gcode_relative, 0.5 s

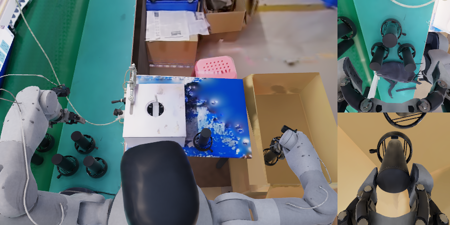R 333 -602 -42, 13 -10 -99, -58 -82 1, 52. L 354 386 305, 16 0 -99, 0 -100 1, 126. Camera -37 -38 1181, 44 1 -90, 0 -100 -1

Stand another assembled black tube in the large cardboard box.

T1 G91 G1 X0.4 Y-0.5 Z0.8 A-0.1 B-0.1 C0.3 S67.3
